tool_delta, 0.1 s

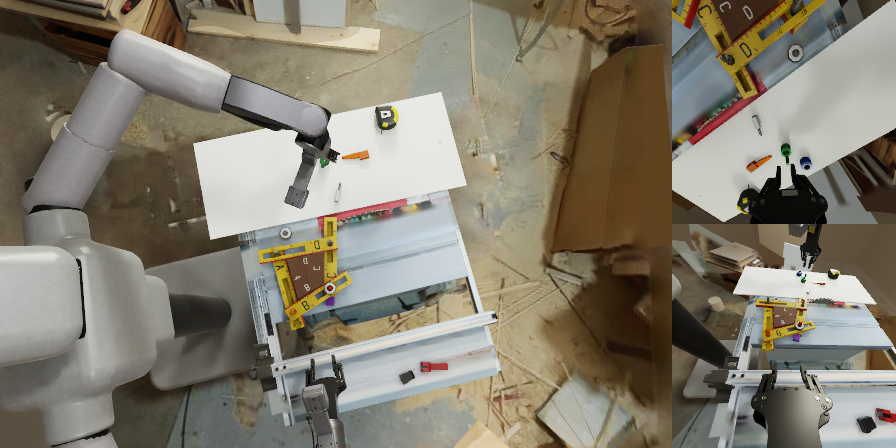R -31 1027 -131, -11 61 78, 98 -7 19, 41. L -35 1043 378, 5 99 15, -93 -1 36, 17. Camera 1135, 0 98 19, 100 0 0

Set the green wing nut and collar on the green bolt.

R500500500500500500501 L492505534498498484499
